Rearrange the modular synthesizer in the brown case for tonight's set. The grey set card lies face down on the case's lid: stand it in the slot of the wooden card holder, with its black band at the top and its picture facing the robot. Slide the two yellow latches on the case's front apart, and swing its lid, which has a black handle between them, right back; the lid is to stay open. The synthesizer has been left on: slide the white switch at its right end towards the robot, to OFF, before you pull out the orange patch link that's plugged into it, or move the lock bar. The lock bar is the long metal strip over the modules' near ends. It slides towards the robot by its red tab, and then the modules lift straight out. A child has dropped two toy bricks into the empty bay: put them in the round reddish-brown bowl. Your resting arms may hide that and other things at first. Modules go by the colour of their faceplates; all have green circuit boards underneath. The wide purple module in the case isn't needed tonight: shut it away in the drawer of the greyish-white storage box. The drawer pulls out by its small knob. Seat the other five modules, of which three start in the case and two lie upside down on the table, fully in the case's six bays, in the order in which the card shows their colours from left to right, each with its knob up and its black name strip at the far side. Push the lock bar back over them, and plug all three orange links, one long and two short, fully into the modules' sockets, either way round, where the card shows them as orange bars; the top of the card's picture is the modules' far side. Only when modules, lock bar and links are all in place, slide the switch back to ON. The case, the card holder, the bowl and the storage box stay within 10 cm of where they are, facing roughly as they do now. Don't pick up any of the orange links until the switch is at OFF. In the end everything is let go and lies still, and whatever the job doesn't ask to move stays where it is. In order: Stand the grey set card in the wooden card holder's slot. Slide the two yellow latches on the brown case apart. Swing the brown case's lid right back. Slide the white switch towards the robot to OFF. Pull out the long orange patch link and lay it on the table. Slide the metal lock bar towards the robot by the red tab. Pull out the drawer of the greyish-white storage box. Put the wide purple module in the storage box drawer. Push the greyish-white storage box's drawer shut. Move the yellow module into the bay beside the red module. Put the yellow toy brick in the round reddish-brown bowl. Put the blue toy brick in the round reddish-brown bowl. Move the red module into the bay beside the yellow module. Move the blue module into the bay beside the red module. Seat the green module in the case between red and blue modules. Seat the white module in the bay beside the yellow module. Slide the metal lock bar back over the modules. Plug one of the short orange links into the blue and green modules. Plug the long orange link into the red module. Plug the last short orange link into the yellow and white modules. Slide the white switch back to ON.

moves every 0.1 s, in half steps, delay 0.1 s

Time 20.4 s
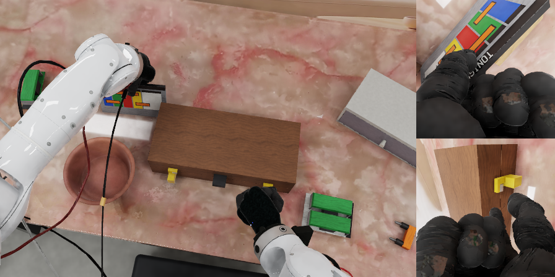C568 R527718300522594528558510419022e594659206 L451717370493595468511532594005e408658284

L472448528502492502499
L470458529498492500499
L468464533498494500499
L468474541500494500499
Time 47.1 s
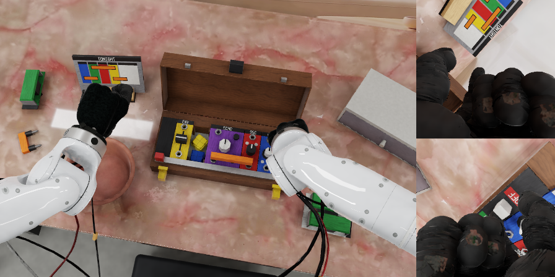C568 R543722328497598479484478404035e596644255 L448699349507589544517455588035e375649253

R557456514516468487500 L633516456476500502496
R606490519530436473500 L633518454476500502500
R645520499529432463500 L633518454476500502500
R647526494527432464500 L631520456474500502500
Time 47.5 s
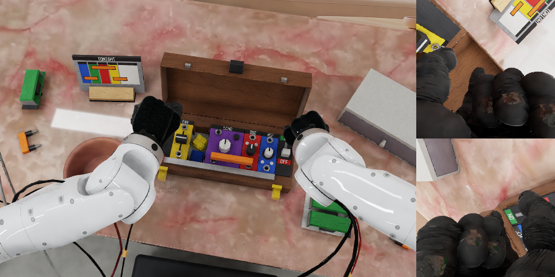C568 R559717332517598500520496402035e605635245 L477704338504597525516475595034e395665262

R649530494527432466496 L631520456474500502500
R655530495527434464500 L631520456476500504500
R657532493527434464500 L629520457474500504496
R655530497529434463500 L629522457474500504500
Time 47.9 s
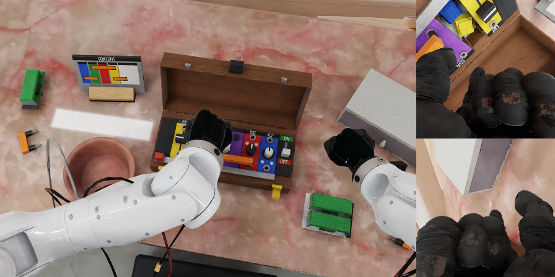C568 R585722333531588536569505428031e612628233 L503708328502600506516494599031e417673267

R603520497515466478500 L577512474486500502500
R542512498501496492500e499510494 L525502492e525504494
R495498505e499508494 L496502503
R494498503
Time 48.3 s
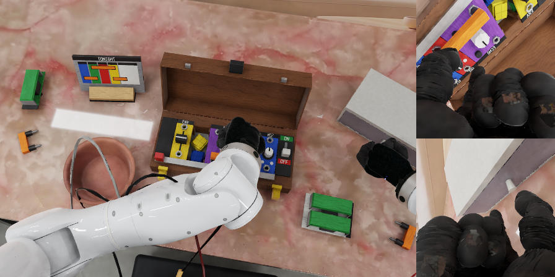C568 R599724332534582546579502438031e612628230 L513710325501600500516500599029e430675269

R496498503
R497496505
R499496504
R499496504
hold
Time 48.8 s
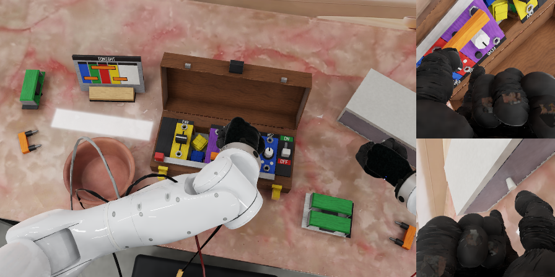C568 R598724332534582546579502439031e612629230 L512710325501600500516500599029e430675269

hold
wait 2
L500518500
L500534500500502500500
L500528498
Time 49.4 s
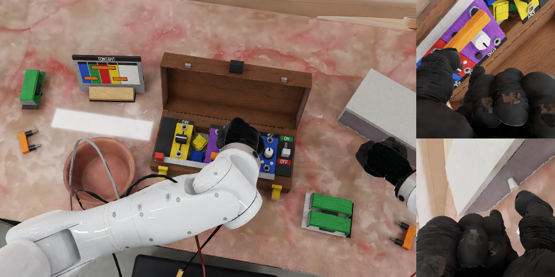C568 R598724332534582546579502439031e612629230 L512712326501600500516500599029e430675268

L499526496
L502524498
L499526496
L501520496
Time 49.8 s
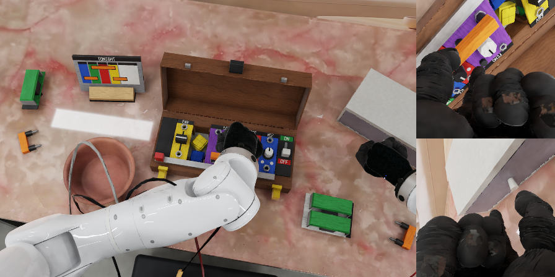C568 R598724332534582546579502439031e612629230 L512717326501600500517500599029e429676267

L502518498
L502516498
L502512498
L501512496500502500488
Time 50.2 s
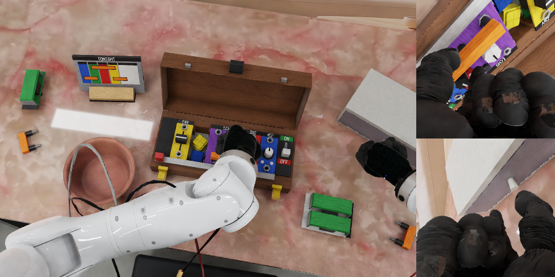C568 R598724332534582546579502439031e612629230 L512720326501600500517500599029e429676266

L502512498500500500488
L502510498498500500481
L504504497500502500485
L504500497500502500494
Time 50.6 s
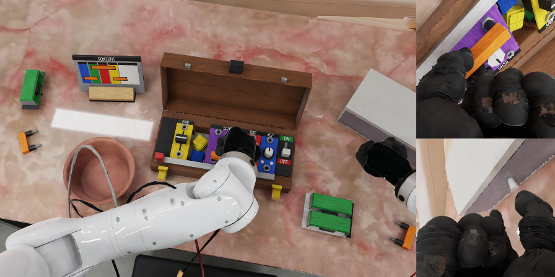C568 R598724332534582546579502439031e612629230 L512722325501600499517500599010e430676266

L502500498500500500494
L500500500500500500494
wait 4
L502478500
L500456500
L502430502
